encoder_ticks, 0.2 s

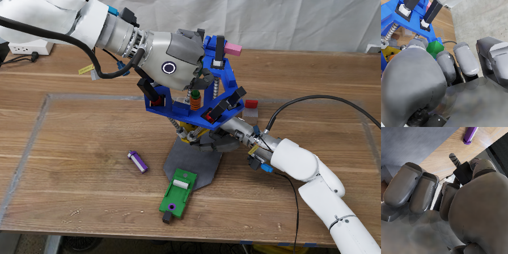R joints -43 -25 -23 -77 -10 28 26, 532 24 109, -20 85 -48, -97 -23 0, 23, tips -28 -151 233, -28 -187 237, -7 -141 131, 15 -145 126, 32 -144 124. L joints -91 40 154 -113 73 1 41, 522 21 377, 78 -40 -48, -46 -89 0, 22, tips -47 145 236, -46 175 237, -18 134 146, 1 139 144, 16 150 121. Camera 2 10 853, 61 3 -79, 5 -100 1
1558,1763,1785,1175,1939,2361,2347,23,-28,-151,233,-28,-187,237,-7,-141,131,15,-145,126,32,-144,124,1010,2508,3797,766,2883,2056,2520,22,-47,145,236,-46,175,237,-18,134,146,1,139,144,16,150,121

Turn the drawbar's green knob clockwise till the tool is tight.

1558,1763,1786,1174,1939,2360,2348,0,-28,-151,233,-28,-186,236,-7,-141,131,15,-145,126,32,-144,124,1008,2509,3798,763,2884,2057,2519,50,-53,132,239,-51,189,239,-18,134,146,1,139,144,16,150,121
